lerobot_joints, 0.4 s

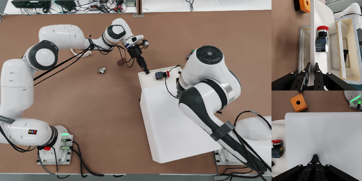R joints 3 -52 49 -142 37 100 108, 166 -183 305, 0 -1 -100, -97 -23 0, 1. L joints -6 63 -46 -78 -25 102 33, 365 -39 162, -80 -50 -33, -33 -9 94, 14. Camera -78 8 1035, 35 2 -94, 0 -100 -2
{"right_j1.pos": 3.4, "right_j2.pos": -52.1, "right_j3.pos": 48.5, "right_j4.pos": -141.9, "right_j5.pos": 37.0, "right_j6.pos": 100.1, "right_j7.pos": 108.3, "right_grip.pos": 1, "left_j1.pos": -6.2, "left_j2.pos": 62.7, "left_j3.pos": -46.2, "left_j4.pos": -77.5, "left_j5.pos": -25.3, "left_j6.pos": 101.7, "left_j7.pos": 33.3, "left_grip.pos": 16}

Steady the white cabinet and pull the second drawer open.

{"right_j1.pos": 3.6, "right_j2.pos": -52.5, "right_j3.pos": 49.6, "right_j4.pos": -144.0, "right_j5.pos": 38.9, "right_j6.pos": 101.8, "right_j7.pos": 109.5, "right_grip.pos": 0, "left_j1.pos": -5.9, "left_j2.pos": 65.1, "left_j3.pos": -46.1, "left_j4.pos": -75.4, "left_j5.pos": -26.2, "left_j6.pos": 100.3, "left_j7.pos": 34.2, "left_grip.pos": 0}
